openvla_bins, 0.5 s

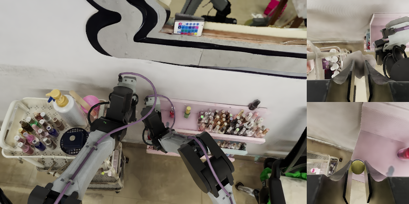R -12 72 1019, -15 -44 89, 98 -15 10, 20. L -92 25 832, 9 -37 93, 99 11 -5, 16. Camera 988, 2 -50 -87

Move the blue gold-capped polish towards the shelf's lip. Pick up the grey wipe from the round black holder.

130 123 108 128 128 128 107 128 128 128 128 128 128 0
